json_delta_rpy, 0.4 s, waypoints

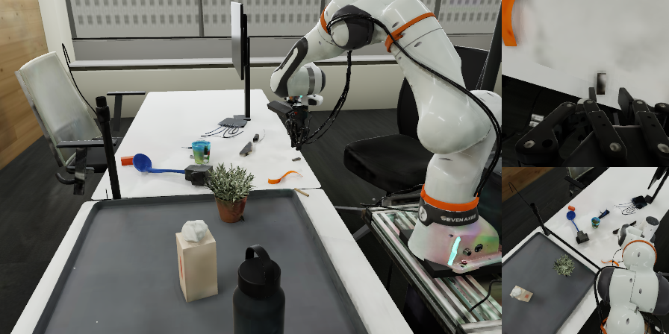R 207 -647 54, 0 0 -100, 30 -95 0, 34. Camera 550 759 593, -11 -91 -40, -99 12 0

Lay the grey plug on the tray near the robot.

{"arm": {"position": {"x": -2.1, "y": -0.3, "z": -24.2}, "rotation": {"roll": 0.0, "pitch": -0.1, "yaw": 0.1}, "grip": 0.38}}
